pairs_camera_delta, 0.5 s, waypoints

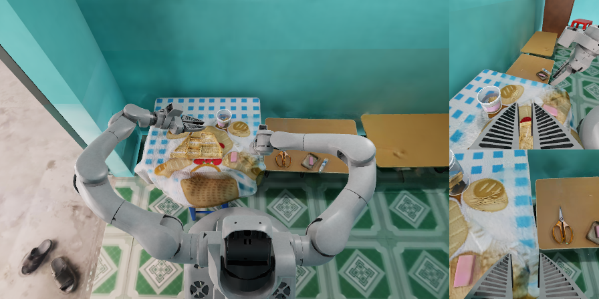R 172 6 1387, 5 12 99, 100 7 -6, 43. L -107 -113 1280, 78 5 62, 33 81 -48, 21. Camera 1502, -2 -51 -86

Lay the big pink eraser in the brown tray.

R: position x=-129 y=+23 z=-18 rotation rx=+0.5 ry=-0.6 rz=-0.9 grip=+1 | L: position x=+0 y=+0 z=+0 rotation rx=-0.1 ry=+0.0 rz=+0.0 grip=+1
